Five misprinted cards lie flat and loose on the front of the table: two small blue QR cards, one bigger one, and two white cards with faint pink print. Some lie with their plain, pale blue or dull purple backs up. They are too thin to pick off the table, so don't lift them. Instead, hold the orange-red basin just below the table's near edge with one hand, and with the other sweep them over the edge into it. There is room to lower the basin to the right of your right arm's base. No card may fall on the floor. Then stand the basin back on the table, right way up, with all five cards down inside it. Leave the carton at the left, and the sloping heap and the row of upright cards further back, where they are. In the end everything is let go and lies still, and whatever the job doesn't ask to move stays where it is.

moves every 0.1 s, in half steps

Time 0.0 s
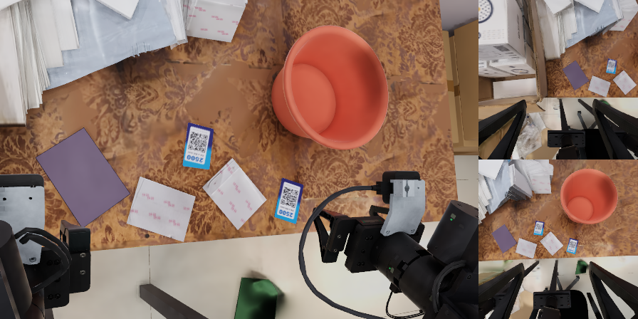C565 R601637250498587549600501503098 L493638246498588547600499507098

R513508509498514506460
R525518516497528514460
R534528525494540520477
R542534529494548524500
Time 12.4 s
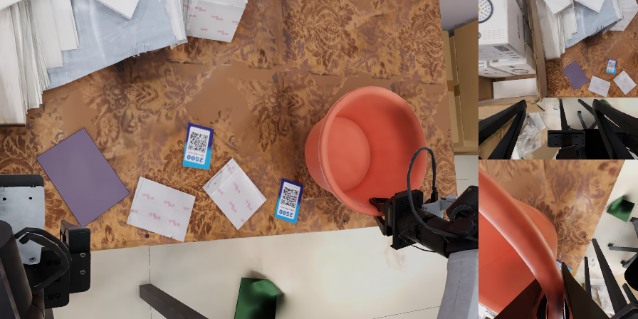C565 R655684252498594533525533409017 L493638246498588547600499507098

R494516421493482511490
R492514421493480511490
R490516421495476514490
R493516411495474516490
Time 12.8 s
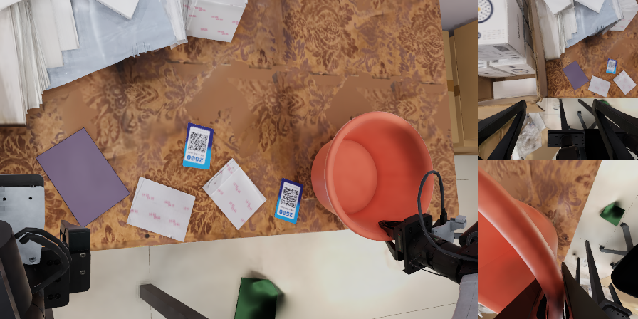C565 R660683240498595532532531410017 L493638246498588547600499507098

R486516425495480518490
R484516426495480518490
R482514426497478518490
R487514417497476518490
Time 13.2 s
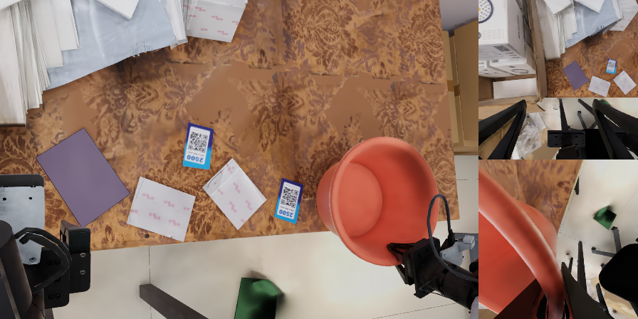C565 R665684229497595530538529412017 L493638246498588547600499507098

R483514430496482520490
R483512432498480520490 L520502504500502500460
R485510433498478520490 L540502507500506500460
R490512423498476522490 L555504510502506500463
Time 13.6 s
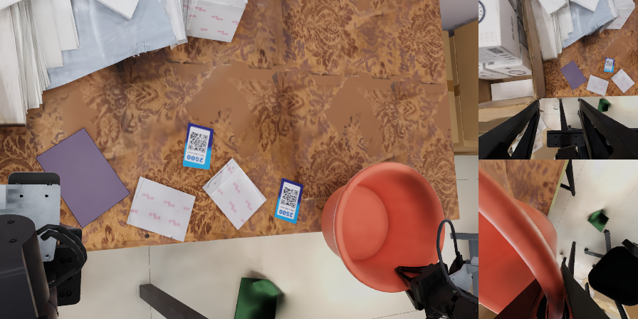C565 R669682217498596529545527415017 L497638246499588547600499503055

R485518439498482524490 L538504505502502500483
R481524440498480526490 L544506505502500500491
R477526436496478528490 L557504509502502500500
R482524424496476530490 L579504512504504500500
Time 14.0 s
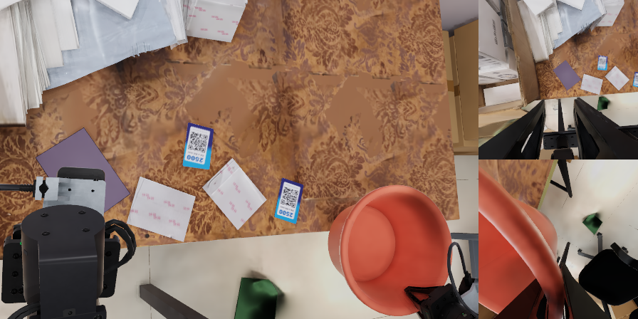C565 R674682207498596528552525419017 L507639248502588547600499497043

R479524434496482530490 L557504511
R477530438496480530490 L549508512504498500500
R471536439497476532490 L553512514502498500500
R475540434497472532490 L573516518502502500500
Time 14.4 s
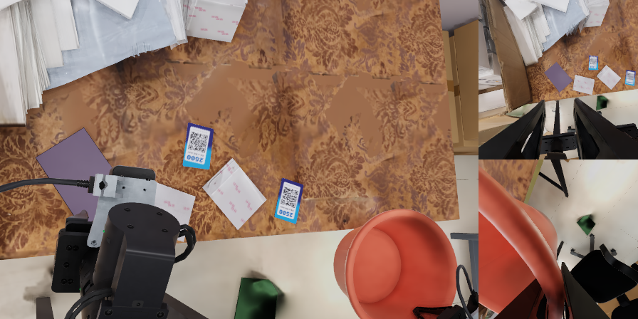C565 R680683197498597526559522423017 L519640249505588548600499491043

R468538445497480532490 L555516516
R463554457497478534490 L551522520500498500500
R458572473499476534490 L555526520502498500500
R462588475501474534490 L574528522502502500500
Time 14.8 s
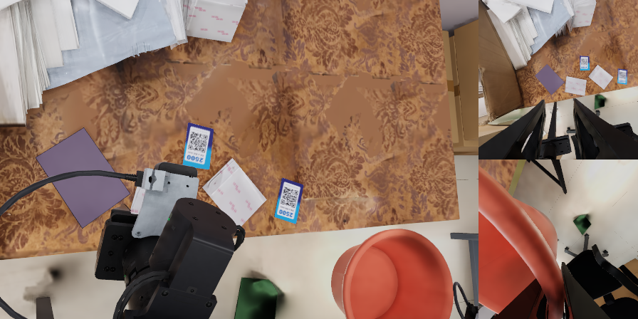C565 R683688190495597523567520428017 L530642251507587548599499487043

R461578481501480532490 L557524519
R459586485501480532490 L552524522502500500500
R454596492499478532490 L556526523504500500500
R450612496499476534490 L572532522502504502500
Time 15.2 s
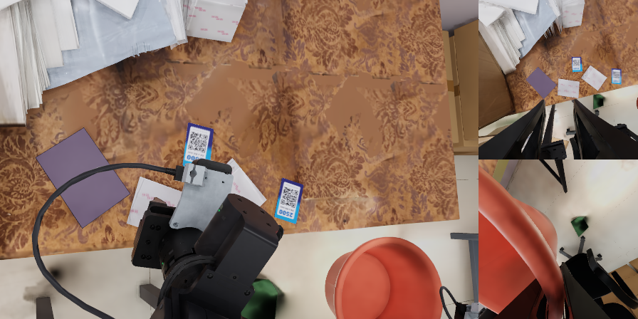C565 R686696187494597521574519435017 L541645252510587548598499482043

R446600498499480536490 L559528519
R444598500499482534490 L555530520502500500500
R446594502501484532490 L559530521504500500500
R442606503501482534490 L571536522504502500500
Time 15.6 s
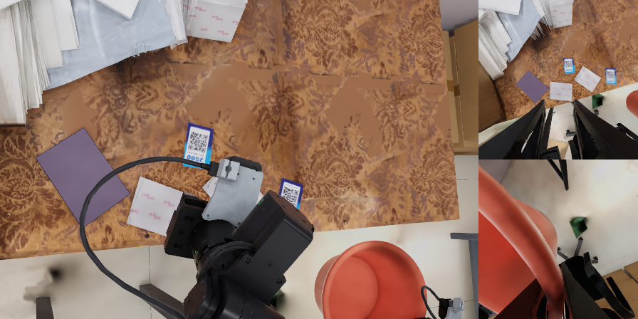C565 R688707187493598520579518441017 L551650254512587548597499478043

R438592503499486536490 L557534519
R433594505499488536490 L555536520502502500500
R433592509499488536490 L557536521504502500500
R433602513499488536490 L571542522504504500500
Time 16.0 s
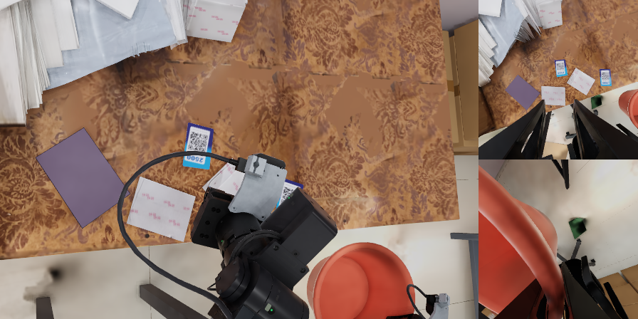C565 R690717187492598519582517445017 L562654256514587548596499474043

R427592512499490538490 L557538517
R423592510499490538490 L557540519502502502500
R423592508499490536490 L559538521504502500500
R425602508499490536490 L570544524504504500500
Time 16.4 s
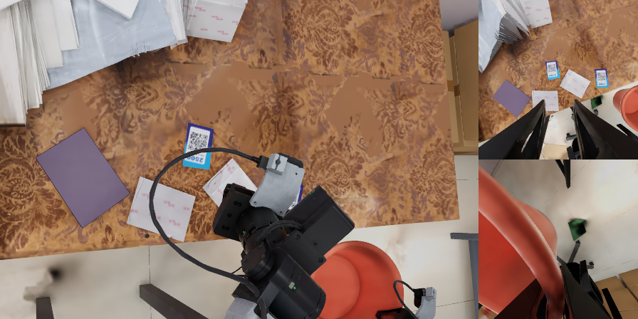C565 R691726188491598518584517449017 L572661258515587547595500470043

R419590508499492538490 L559532519504504500500
R397576514499492538490 L559530521506504498500
R376558520499494538490 L562526525508504497500
R362552525499494538490 L574534528508504497500
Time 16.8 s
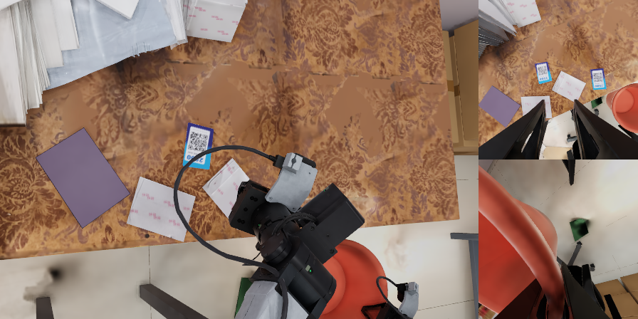C565 R686736190488598517585519451017 L581668259517587546594500465043

R380534521499496534490 L560528523506504496500
R390514521500498528490 L561530521506504496500
R392500521498500524490 L562528523506504496500
R378496524498502524490 L574536526506506496500
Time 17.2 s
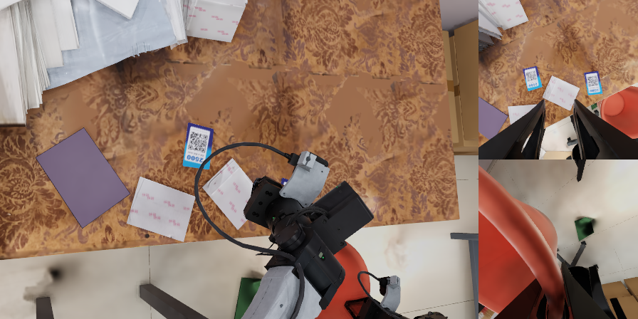C565 R678739193487598517586520454017 L590675261519587546592500462043

R384500521500502528490 L561532519506504496500
R380504521500502530490 L559536517506504498500
R378508520500504530490 L561536521506504498500
R366506523500504530490 L572546524506506496500
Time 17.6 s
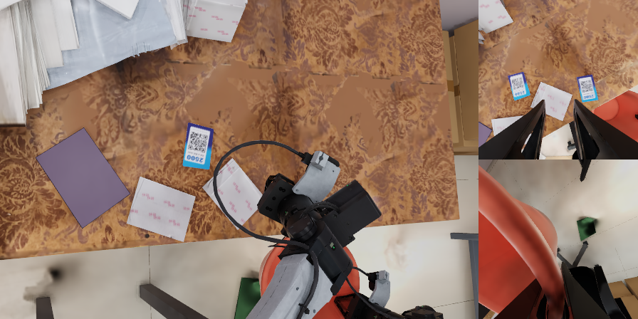C565 R669738196487598516587519455017 L600681263521586546591500458043

R378504520499504532490 L557540519504504498500
R380504521500504530490 L555542516504504498500
R378504520500504530490 L561538519506506498500
R364504523500504530490 L572546522506508496500
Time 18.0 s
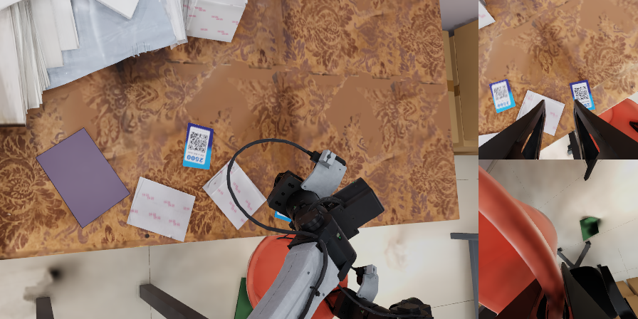C565 R661738200488598516588518455017 L609689264523586545589499455043

R376504518499504532490 L557540517504506498500
R376506516499506532490 L555546514504506500500
R380506515500506530490 L555544516504506500500
R374506514499506532490 L559542517506508498500
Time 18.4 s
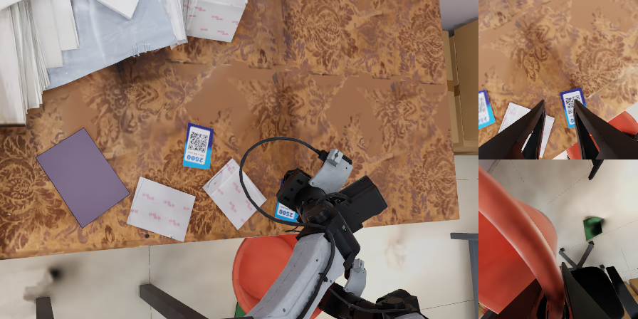C565 R653738203488598516588518456017 L617696266525585545588499453043

R376504514499504532490 L551546512504508500500
R393506508499506532490 L533534509504506500500
R397506504497506532490 L529524510
R400506500497506532490 L527520510504504500500
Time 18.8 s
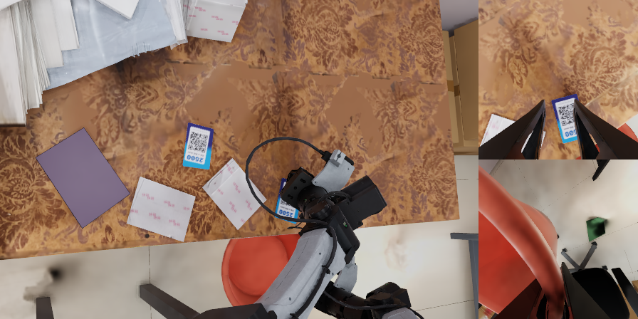C565 R647738206488598517588519456017 L622701267526585545587500451042

R398506500497506532490 L529518508
R398504498497506534490 L526522506
R402504496497506534490 L518524503502504502500
R404504494497504532490 L516524503
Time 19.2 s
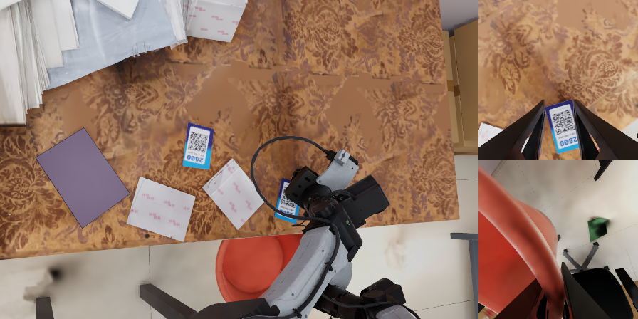C565 R644738208488598517588519456017 L626703268527585545586499450042

R404506494495504532490 L516522505
R402506492495504534490 L520522506502504502500
R408506491495504534490 L516518503
R413506487495504534490 L508516501
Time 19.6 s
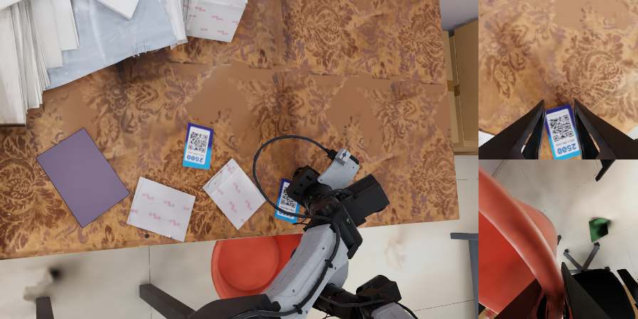C565 R641738209488598518588519456017 L627704268528584546586499449042

R417506485495504532490 L504512500
R419504486495504532490 L504512500
R419504484495504534490 L504512500
R419506484495504534490 L504512500
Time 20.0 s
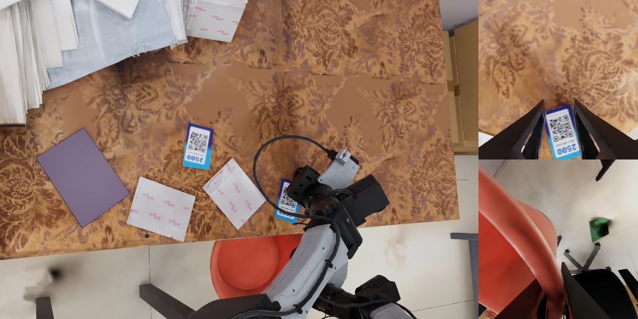C565 R640738209487597518587520456017 L628705268528585546586499449042

R423504484495502532490 L504510500
R433504485494502530490 L502508500
R449502486494500524490
R465502489495500518490
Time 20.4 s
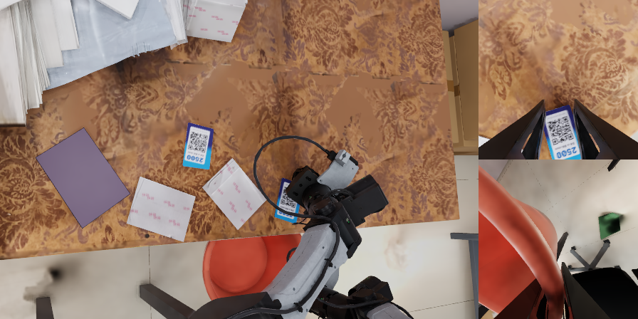C565 R634738208479596518585527455017 L628706268528585545585500448042

R475502490495500512490
R485500493495500508490
R494500496
hold
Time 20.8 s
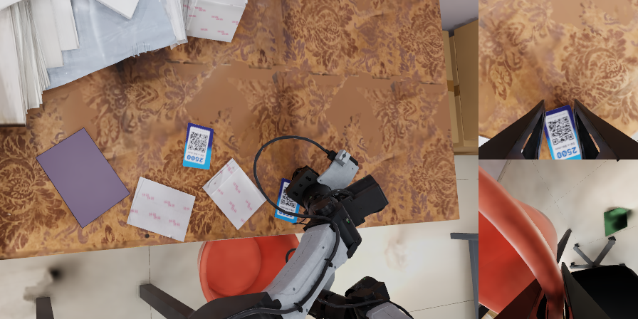C565 R631738207474595516583530454017 L628706268527585545585500448042

hold
R504500500
R506500500
R506500500
R506500500
R506500500
R506500500
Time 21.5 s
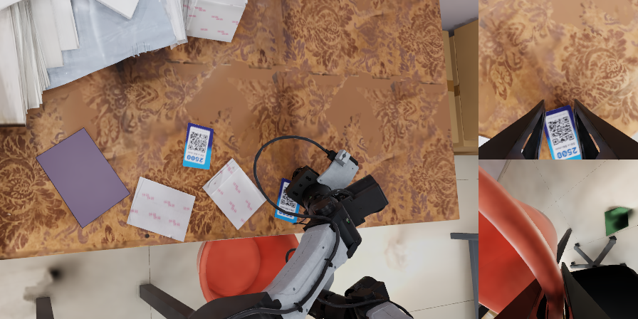C565 R631738207474595516583531454017 L628706268527585546585501448042

hold
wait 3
L502504502
L502510504
L504512504
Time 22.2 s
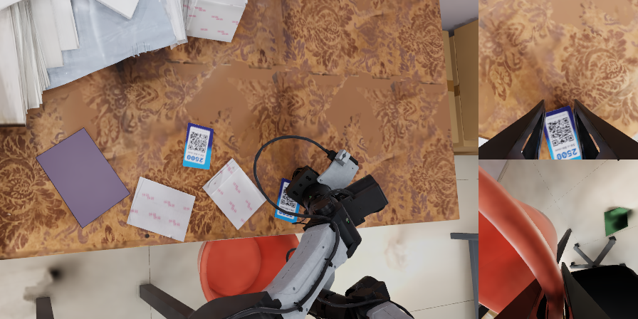C565 R631738207474595516583530454017 L628707269527585546585500448042

L504516506
L503516508
L503512508
L502510506
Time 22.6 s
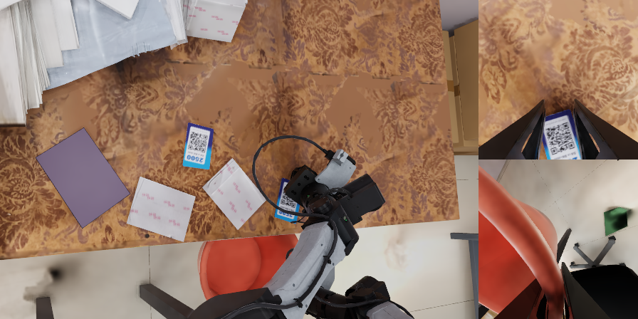C565 R631738207474595516583530454017 L629709269527585545585501448042

L502510504
L502514502
L500520500
L496524500
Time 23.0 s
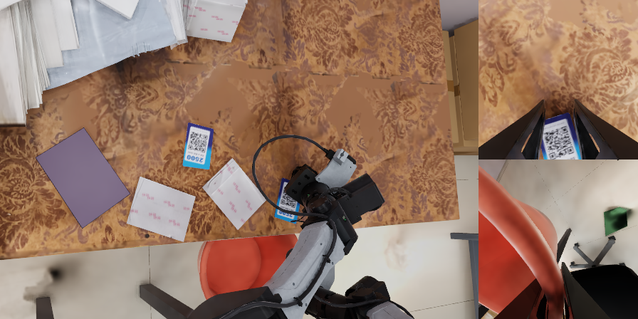C565 R631738207474595516583530454017 L630710270528584546585500448042

L494528500
L492534497
L490538495
L489540493
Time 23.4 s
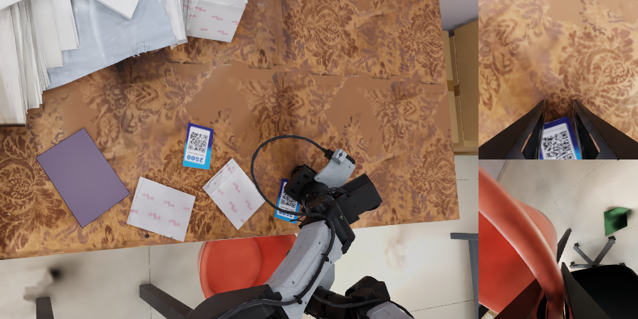C565 R631738207474595516583530454017 L630711270529583547585499448042

L489538493
L489534493496502504500
L487534491494500506500
L485534489493502507500
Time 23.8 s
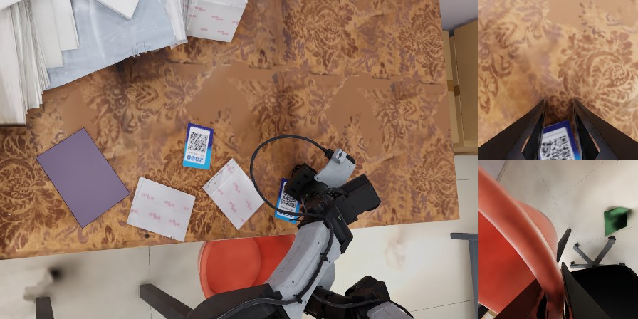C565 R631738207474595516583530454017 L631711271530582548585499448042

L500500500500500500500
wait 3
L485508491496500504500
L474516480491500507500
L470518476491500507500
L466522469491502509500
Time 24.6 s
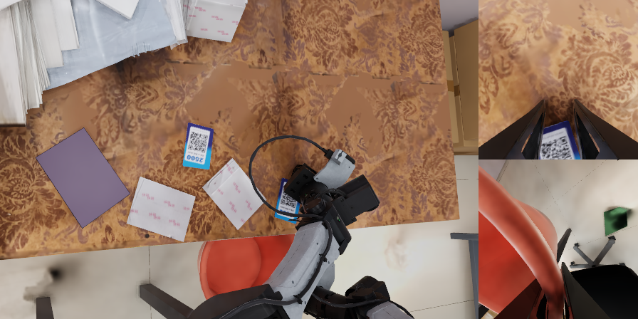C565 R631738207474595516583530454017 L631711271531581549585499448042

L461522455489502511500
L458522445489502511500
L455522432489500511500
L454520422489500511500
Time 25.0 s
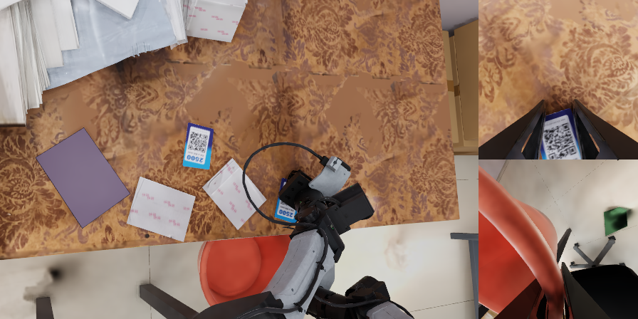C565 R631738207474595516583530454017 L628711267531581550585500448042

L449520410487500509500
L442520403487500509500
L434520402487500507500
L429520404489500507500
